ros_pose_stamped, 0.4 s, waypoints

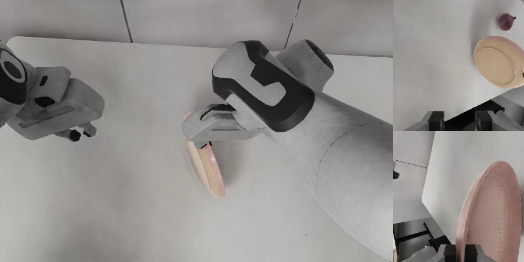R 443 37 196, -33 63 -70, 32 -62 -71, 7. L 437 272 224, -21 -57 -80, 7 -82 57, 29. Camera 149 32 1015, 36 2 -93, 7 -100 0
right_pose: {position: {x: 0.4425, y: 0.0368, z: 0.1957}, orientation: {x: -0.896, y: -0.219, z: 0.091, w: 0.376}}
right_gripper: {position: 0.0068}
left_pose: {position: {x: 0.4367, y: 0.2722, z: 0.2237}, orientation: {x: 0.947, y: 0.001, z: -0.113, w: 0.299}}
left_gripper: {position: 0.0294}

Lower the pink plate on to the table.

right_pose: {position: {x: 0.4416, y: 0.0351, z: 0.1927}, orientation: {x: -0.899, y: -0.219, z: 0.087, w: 0.369}}
right_gripper: {position: 0.0205}
left_pose: {position: {x: 0.4364, y: 0.2723, z: 0.2238}, orientation: {x: 0.948, y: 0.004, z: -0.110, w: 0.299}}
left_gripper: {position: 0.0312}
